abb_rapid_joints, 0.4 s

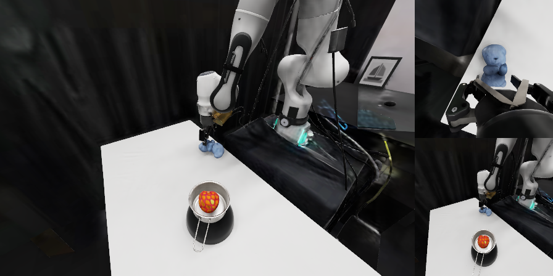R joints 0 15 -25 -150 23 163 13, 361 -207 67, -1 0 -100, 86 51 0, 84. Camera 713 357 540, -43 -70 -56, -85 53 -2
MoveAbsJ [-0.2,15.1,-24.7,-150.4,23.5,163.2,13.3], vmax, fine, tool0;
g_MoveTo 84.0;

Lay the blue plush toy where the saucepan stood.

MoveAbsJ [-4.5,20.6,-19.0,-148.0,29.7,165.8,9.4], vmax, fine, tool0;
